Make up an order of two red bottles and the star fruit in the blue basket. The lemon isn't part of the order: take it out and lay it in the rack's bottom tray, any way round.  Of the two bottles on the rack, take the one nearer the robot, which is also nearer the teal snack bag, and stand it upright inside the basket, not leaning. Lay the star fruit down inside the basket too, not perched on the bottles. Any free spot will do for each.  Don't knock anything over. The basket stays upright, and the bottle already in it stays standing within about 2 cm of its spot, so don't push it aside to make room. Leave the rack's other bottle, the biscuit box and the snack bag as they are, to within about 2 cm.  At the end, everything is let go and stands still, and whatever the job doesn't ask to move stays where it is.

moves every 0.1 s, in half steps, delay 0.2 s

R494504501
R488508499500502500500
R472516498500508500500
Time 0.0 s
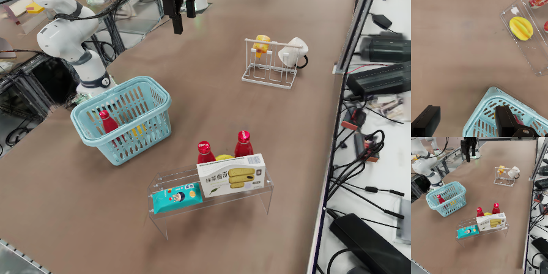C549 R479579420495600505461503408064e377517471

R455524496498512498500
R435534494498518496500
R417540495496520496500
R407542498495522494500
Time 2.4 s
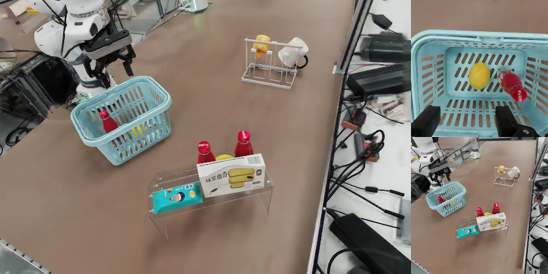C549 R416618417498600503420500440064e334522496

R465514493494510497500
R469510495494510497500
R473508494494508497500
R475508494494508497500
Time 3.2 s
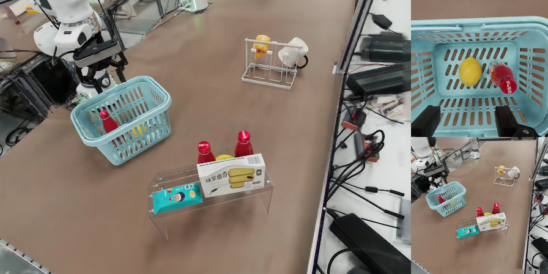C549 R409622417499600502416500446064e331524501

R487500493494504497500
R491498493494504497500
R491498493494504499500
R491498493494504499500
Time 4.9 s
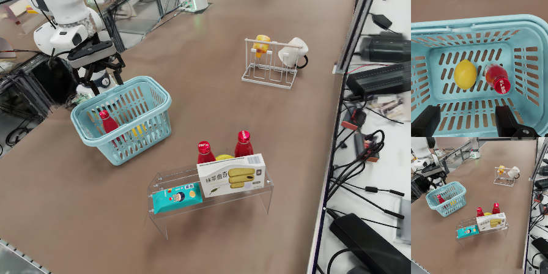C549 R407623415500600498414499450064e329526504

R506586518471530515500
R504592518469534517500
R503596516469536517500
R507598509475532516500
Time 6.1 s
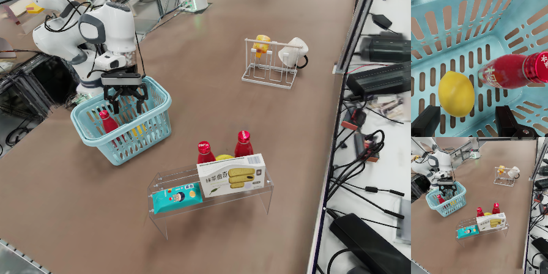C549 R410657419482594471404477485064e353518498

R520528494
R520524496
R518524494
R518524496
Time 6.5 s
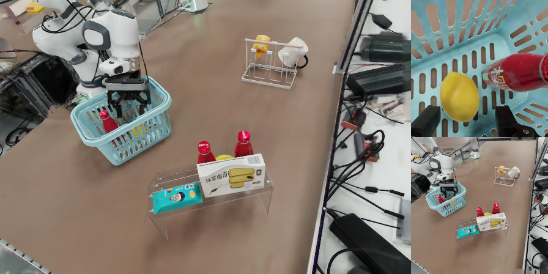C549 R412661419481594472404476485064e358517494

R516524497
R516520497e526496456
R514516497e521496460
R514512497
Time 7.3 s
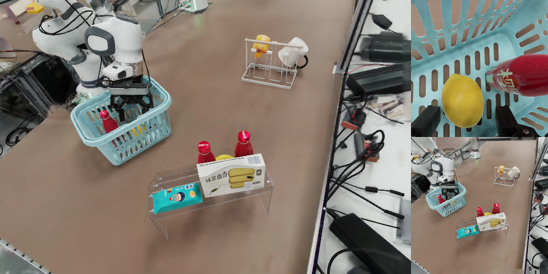C549 R412665418481594472404476485064e362516488

R510504501
R506504501
hold
hold
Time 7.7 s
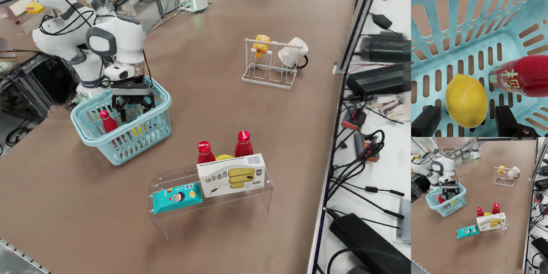C549 R414665418481594472404476485064e363516487

R496498498
R496498498
R496496498
R496496500
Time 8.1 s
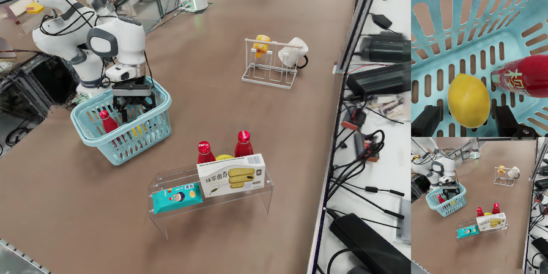C549 R414666418481594473404476485064e364516485

R496496500
R496496500
hold
hold
hold
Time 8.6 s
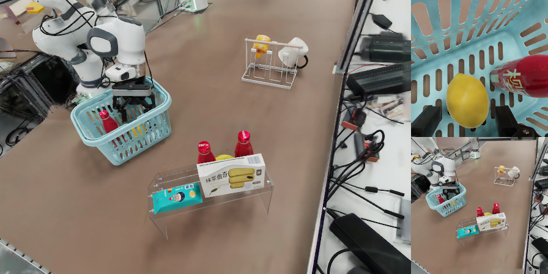C549 R414666418480594473404475485064e364516485

R500512498500502498500
R498526496
R498542496500504498500
R498558496502506496500
R502564498504504496500
R506562499506502495500
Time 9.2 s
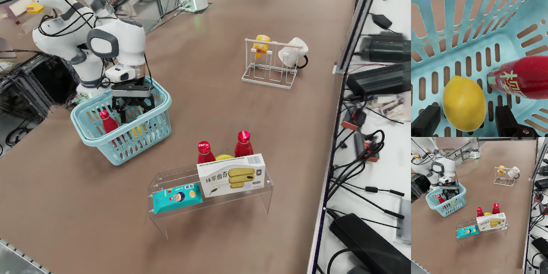C549 R412668417479593471404474487064e366516483

R510550501508500495500
R514540503507500493500
R505538506508502497500
R501534508508502497500
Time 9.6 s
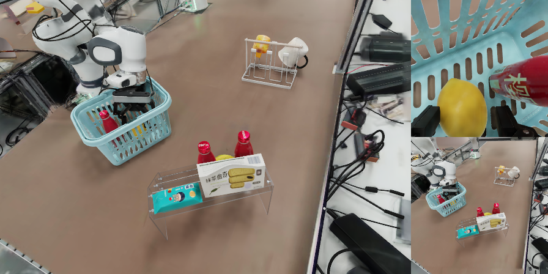C549 R413672415479593470404475487064e369516477

R497530510508502497500
R501526512508502497500
R505522510506500495500
R509518509506500495500
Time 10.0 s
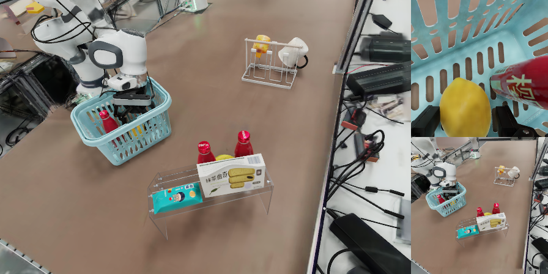C549 R412674415478593471404474488064e371516474

R509514507
R507510505
R506504501502500498460
R504500502500498498460
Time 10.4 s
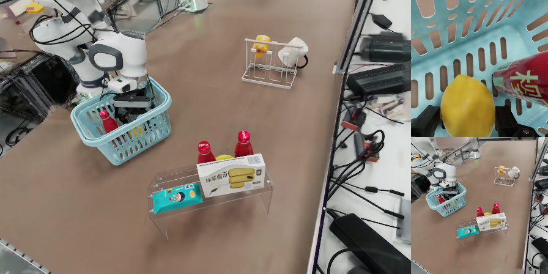C549 R412676416480594473404476488064e372517472

R506500501500498498460
R506500501500498498460
R506500501500498498460
R506500501500498498460
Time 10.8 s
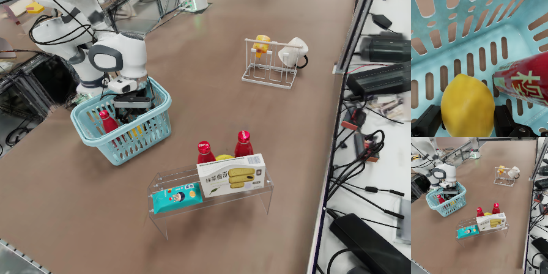C549 R412676416480594473404476488059e372517472

R506500501
R504500502
R504500504
R504500504
R506496503
R506490503
R508476505
R509462509
R509442509
R503424506
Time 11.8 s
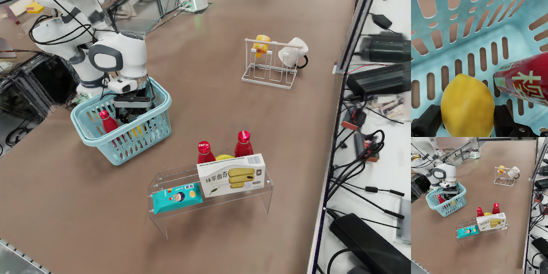C549 R413676417480595474403477488059e371516474

R494404501496496504490
R486390495496496504490
R485374489496496504490
R487364485
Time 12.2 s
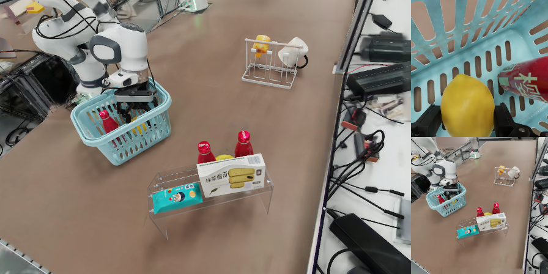C549 R417667416481595474403478488059e366516482

R497358484500492502490
R505354486502486502490
R521358484504478502490
R535362483504472502490e432514528
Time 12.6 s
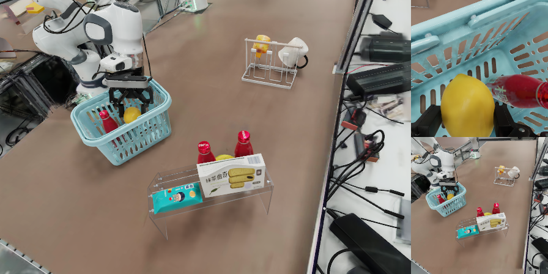C549 R417648411480594471404476487059e356517493

R544384478506466503490e458506502
R552406473508462505490
R553440463508460505490
R554466453507458507490
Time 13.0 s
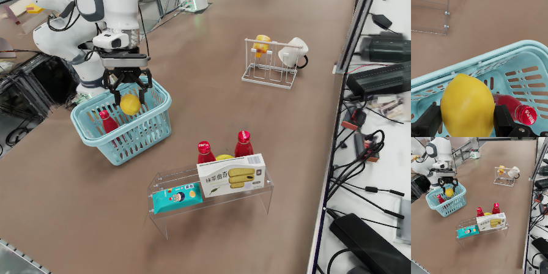C549 R425630405485593467407476474059e351518496

R555488445507458509490
R561498438507456509490
R563512436507456507490
R563520436505456506490
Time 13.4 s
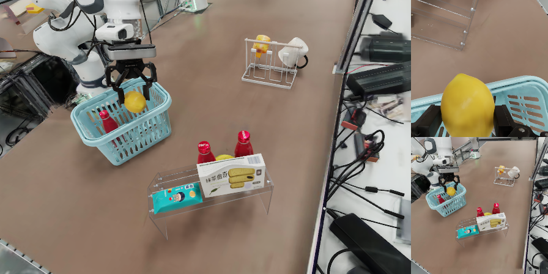C549 R433625397489593465414473457059e354517491

R557538441503456506490
R551550445503456506490
R546562450503456506490
R544566450503456506490
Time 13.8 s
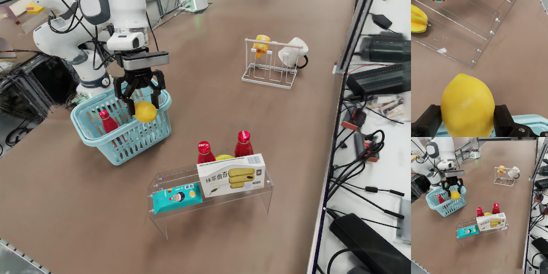C549 R441630387495593463425472441059e362516481

R542570450501456506490
R539570446501456506490
R539570446498458504490
R539568442498458504490
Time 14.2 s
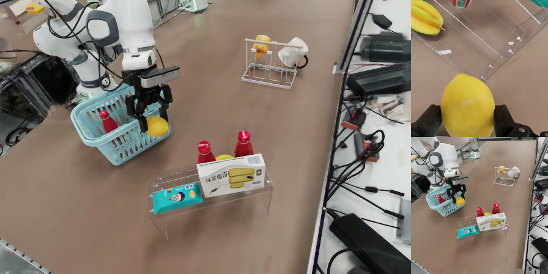C549 R448641381501593463439471427059e370517471

R528546457498468504490
R527542460498470504490
R525534462498472504490
R525532462496472502490
